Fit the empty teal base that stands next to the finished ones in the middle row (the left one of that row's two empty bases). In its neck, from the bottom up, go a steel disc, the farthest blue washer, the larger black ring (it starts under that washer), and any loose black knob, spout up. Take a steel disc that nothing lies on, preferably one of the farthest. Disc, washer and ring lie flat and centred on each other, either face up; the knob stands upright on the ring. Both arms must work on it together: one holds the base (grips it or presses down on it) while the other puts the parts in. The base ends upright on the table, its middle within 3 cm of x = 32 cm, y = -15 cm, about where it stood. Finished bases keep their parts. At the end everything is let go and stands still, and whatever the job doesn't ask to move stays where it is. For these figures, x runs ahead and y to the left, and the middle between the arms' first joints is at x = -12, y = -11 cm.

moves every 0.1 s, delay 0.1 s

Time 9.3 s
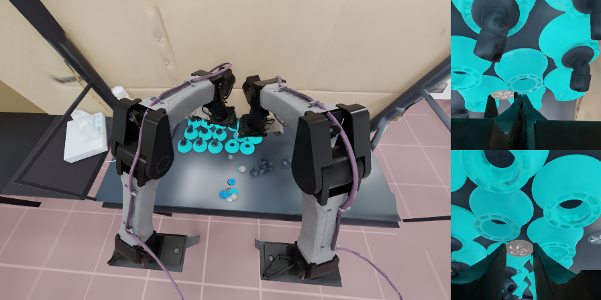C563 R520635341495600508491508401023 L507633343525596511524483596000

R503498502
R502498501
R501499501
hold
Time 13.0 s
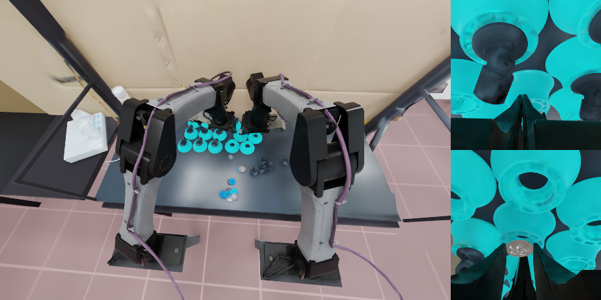C563 R523637345496600509491508401023 L507640342524597509524485596000

L488471506
L497471508503501499500
L509471514507501497500
L514475514508501496500
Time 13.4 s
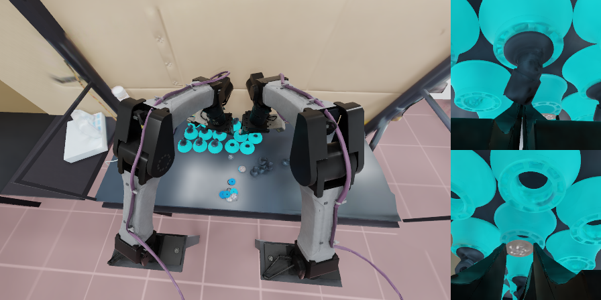C563 R523637345496600509491508401023 L505638341522597505523490597000

L512480511506500497500
L511481510506500497500
L510481511506500497500
L507482511506500497500
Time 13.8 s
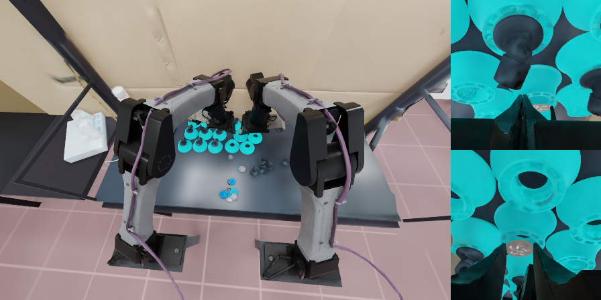C563 R523637345496600509491508401023 L506638340522597506524489596000

L507482512506500497500
L506482512506500498500
L506482511505500498500
L505485510505500498500
L503491505
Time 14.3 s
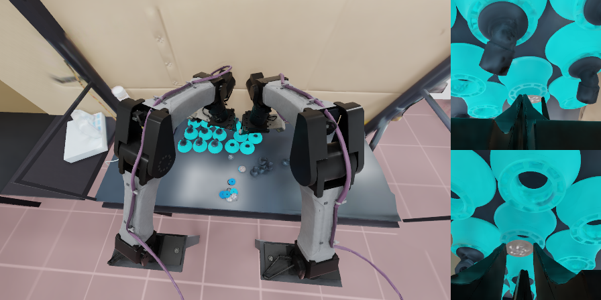C563 R523637345496600509491508401023 L507635343524597509524485596000

L501495501
L501495501
L500495502
L500496502
L500496502
L500496502
L500496501
L500496501
L500496501
L500496500
L500497500
L500497500
hold
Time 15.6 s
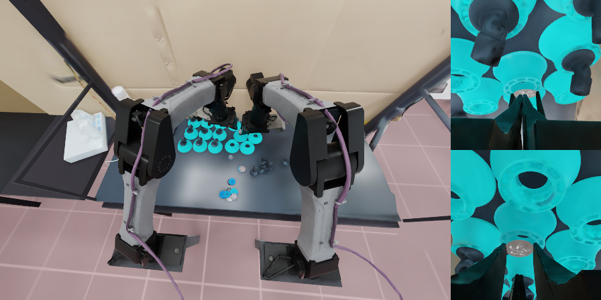C563 R523637345496600509491508401023 L508634343524596511524484596000

hold
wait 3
L495502500
L491502501
L497504499
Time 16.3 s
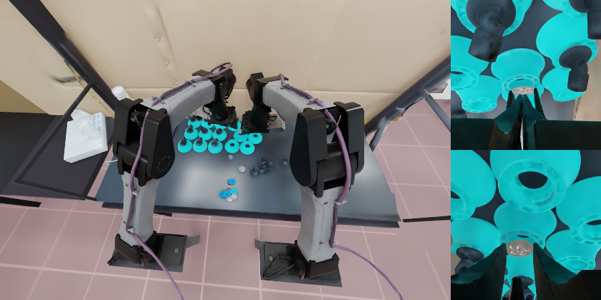C563 R523637345496600509491508401023 L508633344525596511524483596000

L505506495
L505507494
L505508495
L503508495
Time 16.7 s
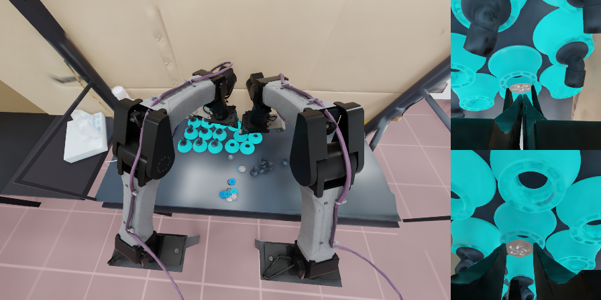C563 R523637345496600509491508401023 L509633344525596512524482595000

L501508497
L500508498
L499508498
L499508498
L499508498
L499508498
L499508498
L499508498
L499507498
L499507498
L499507498
L499507498
L499507498
L499506498
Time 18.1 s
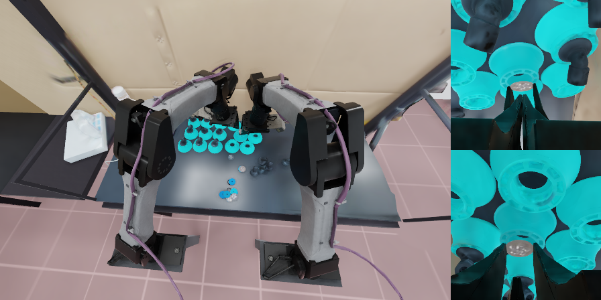C563 R523637345496600509491508401023 L509633343525596512524482596000

L500504498
L500502499
hold
hold
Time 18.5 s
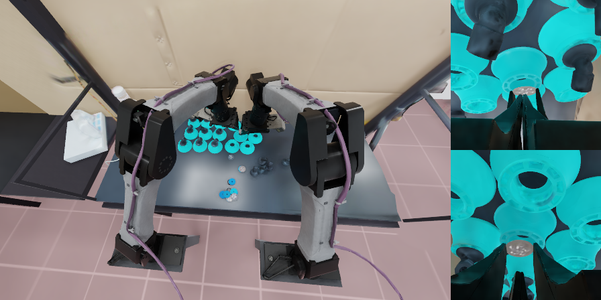C563 R523637345496600509491508401023 L509634343524596511524483596000

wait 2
L500505500
L500510499
L499510499
L499510499
L500508500
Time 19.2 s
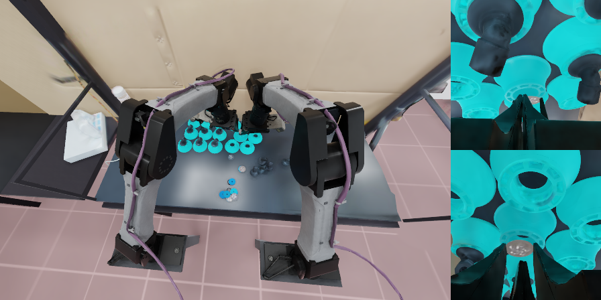C563 R523637345496600509491508401023 L509638342524596511524483596000

L500505500
L500506499
L500507499498500501500
L499509498
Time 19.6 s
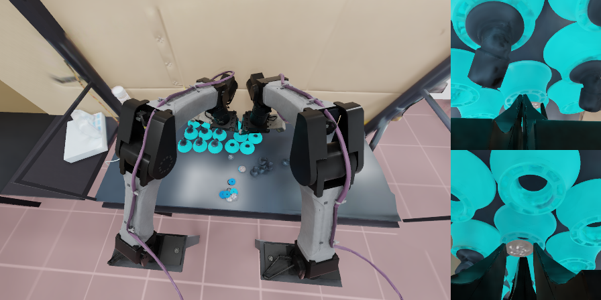C563 R523637345496600508491508401023 L509639343524596511524483596000

R498498499 L500509499
R498498499 L500507499
R498498500 L500507499
L500507499
L500507499
L500507499
L500507499
L500507499
L500507499
L500507499
L500507499
L500507499
L500507499
L500507499
R500496499 L500506499
R500493498 L500507499
R499491493 L500507498
R499489490 L500507499
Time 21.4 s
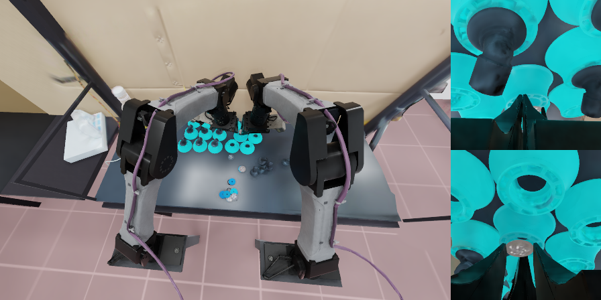C563 R523638344496600508491507401023 L509640342524596511524484596000

R499487488 L500507499
R498486493 L500506499
R498487496 L500507498
R498492499 L500507499
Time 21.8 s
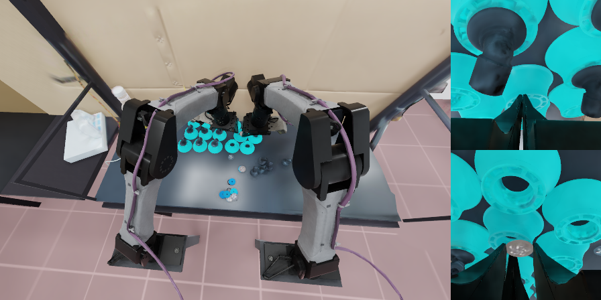C563 R524637342496600507491507401023 L509640342524596511524484596000

R498495500 L500506499
R498496503 L500507498
R498498505 L500506499
R498498506 L500507498
R498500507 L500507499
R498502509 L500507499
R498502509 L500507499
R498502508 L500507499
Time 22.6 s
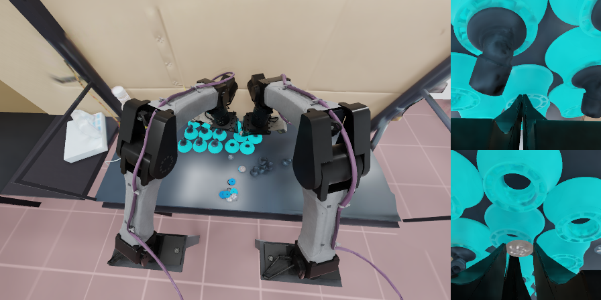C563 R524636343496600508491507401023 L509640342524596511524484596000

R499503506 L500507498
R499503506 L500507498
R499503506 L499507499
R499503505 L500507498
R499503504 L500507499
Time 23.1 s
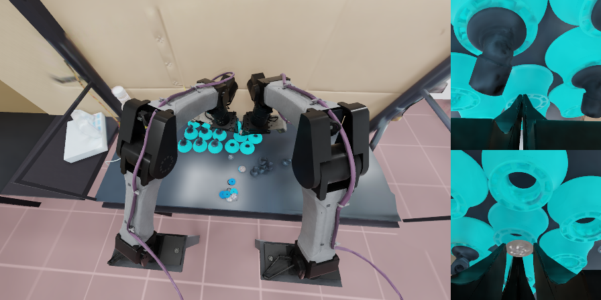C563 R524637343496600508491507401023 L509640342524596511524484596000

R499501503 L500507498
R499500503 L500506499
R500500502 L500507498
L500507499
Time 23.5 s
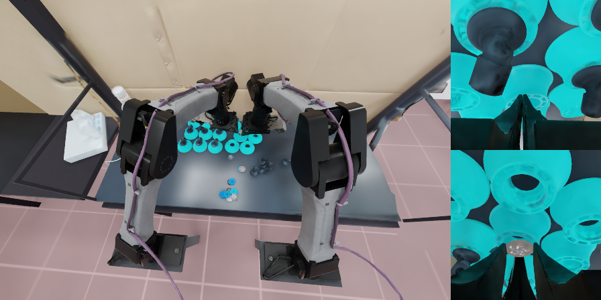C563 R524637344496600508491508401023 L509640342524596511524484596000

L499507498
L500507498
L500507498
R500497499 L500507498
R500495497 L500507498
R499493493 L500507499
R498491490 L500507498
R498491490 L500507499
R498491489 L499507498
R498491490 L500507498
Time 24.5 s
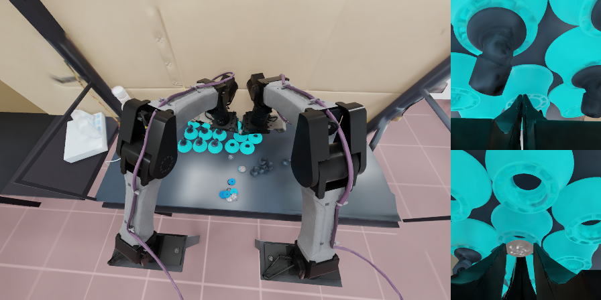C563 R523637344496600508491508401023 L509640343524596511524484596000

R498492492 L500507498
R498493494 L500507498
R499495497 L499507499
R499496499 L499507498
R499496500 L500506498
R499498501 L500507498
R499500502 L499507499
R499501501 L500507498
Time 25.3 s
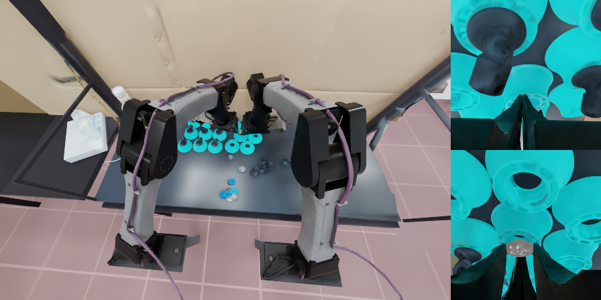C563 R523637344496600509491508401023 L509640343524596511524484596000

L500507498
L499507498
L500507498
L499507498
L500506498
L499507498
L499507498
R499500500500500500514 L500507498
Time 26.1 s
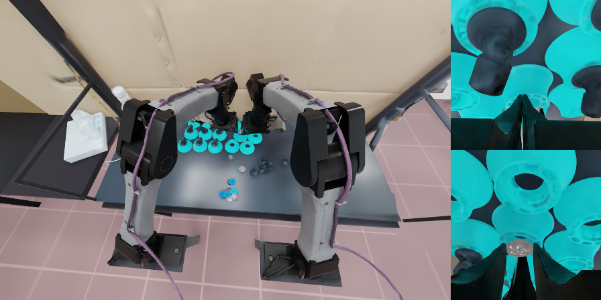C563 R523637344496600508491508401023 L509640343524596511524484596000

R499500500500500500510 L500507498
R499500500500500500505 L500507499
L499507498
L500507498
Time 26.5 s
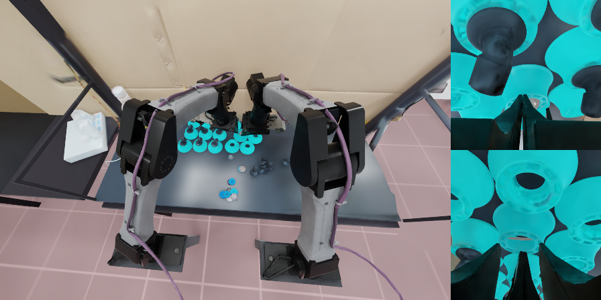C563 R523637345496600508491508401033 L509640343524596511524484596000

L500507498
L499507498
L499507498
L499507498
L499507498
L499507498
L499507498
L499507498
L499507498
L499507498
R502498500499500500467 L499507498
R503496500499500500467 L499507498
R506496501500500500487 L499507498
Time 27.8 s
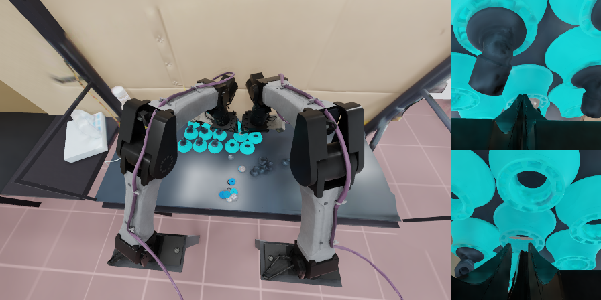C563 R523637345496600509491508401000 L509640343524596511524484596000

R509497500 L499507498
R508499500 L499507498
R506500498 L499507498
R506501498 L499507498
R506503497 L499507498
R506504497 L499507498
R506505497 L500507498
R505506497 L499507498
R505507496 L499507498
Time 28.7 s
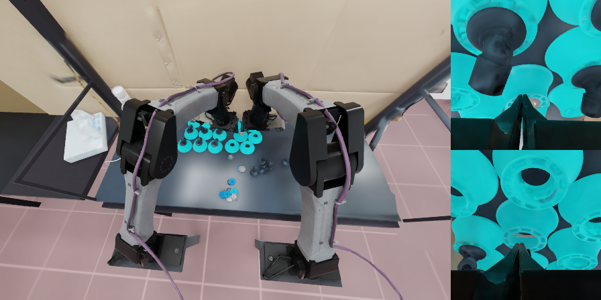C563 R523637345496599509491509401000 L509640343524596511524484596000

R505507496 L499507498
R505507495 L499507498
R506507495 L500507498
R505507495 L499507498
R505507495 L499507498
R505507494 L499507498
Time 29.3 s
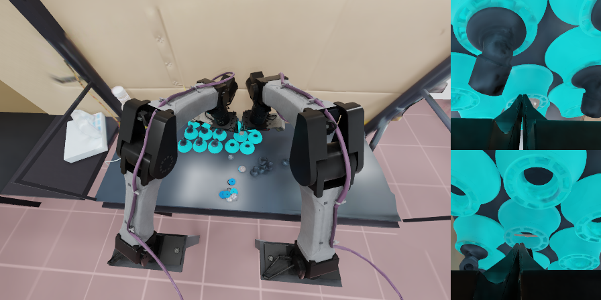C563 R523637345496599509491509401000 L509640343524596511524484596000

R505505496 L499507498
R504503498 L499507498
R503502499 L499507498
R503502499 L499507498
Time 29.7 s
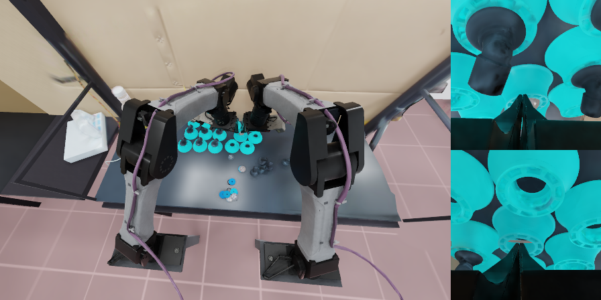C563 R523638345495600508491508401000 L509640343524596511524484596000

R503501499 L499507498
R503501499 L499507498
R503501499 L499507498
R503501499 L499507498
R503501499 L499506498
R502501499 L499506498
R502501499 L499506498
R502501499 L499506498
R502501499 L499507498
R503498499 L499506498
R503496499 L499507498
R505495500 L499507498
R507493501 L499506498
R508493501 L499506498
R509493501 L499507498
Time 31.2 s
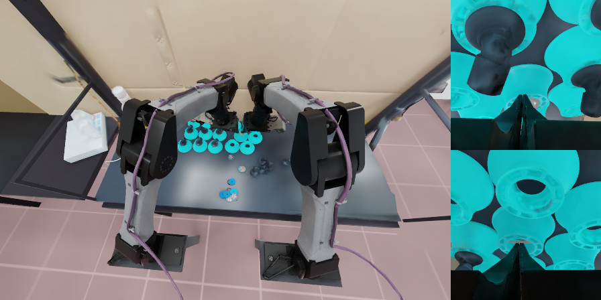C563 R524638345494600508491507401000 L509640343525596511524483596000

R508493501 L498506498
R507493501 L497506498
R506493501 L497507498
R506494501 L497506499
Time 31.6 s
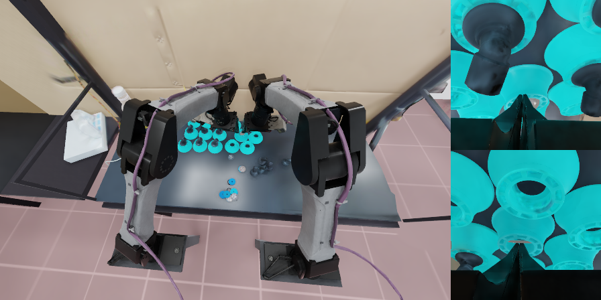C563 R524638345494600508492507401000 L510640343526596510523483596000

R506494501 L496506499498500503500
R505494501 L496506499498500503500
R504494501 L496506500
R503494501 L496506500
